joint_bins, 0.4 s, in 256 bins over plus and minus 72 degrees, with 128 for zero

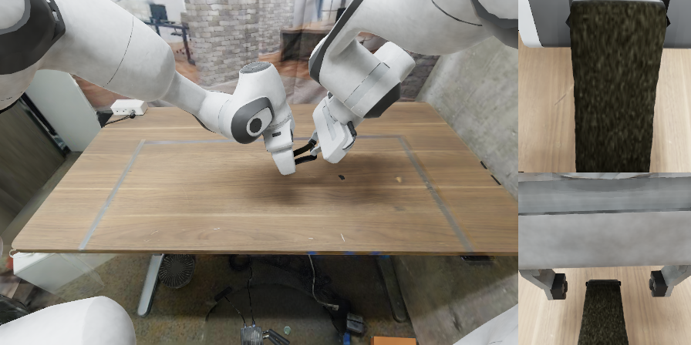R joints 35 12 -30 -130 52 130 -78, 515 -138 180, -1 52 -85, 100 0 -1, 24. L joints 24 40 -53 -119 29 150 89, 519 -76 133, 0 -31 -95, -100 -1 0, 76. Camera 2 -8 621, 69 3 -73, 1 -100 -4

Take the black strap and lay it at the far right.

117 128 126 125 139 129 120 70 147 120 115 120 121 123 137 255
